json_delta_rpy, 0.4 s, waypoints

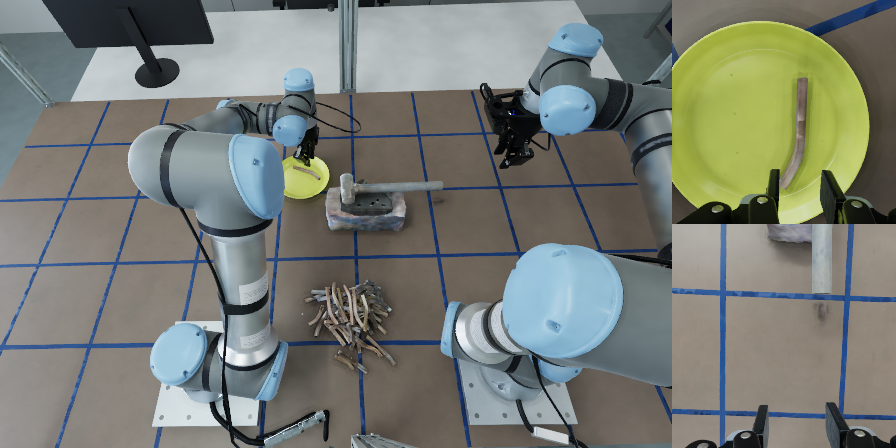R 438 -351 286, 1 3 -100, 100 6 1, 42. L 619 145 80, 0 0 -100, 92 -39 0, 30. Camera -130 40 975, 49 2 -87, -1 -100 -3

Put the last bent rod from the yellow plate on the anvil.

{"right": {"position": {"x": 0.1, "y": 0.1, "z": -0.1}}, "left": {"position": {"x": 5.1, "y": 2.1, "z": -16.4}, "rotation": {"roll": 0.1, "pitch": -0.2, "yaw": 0.3}}}
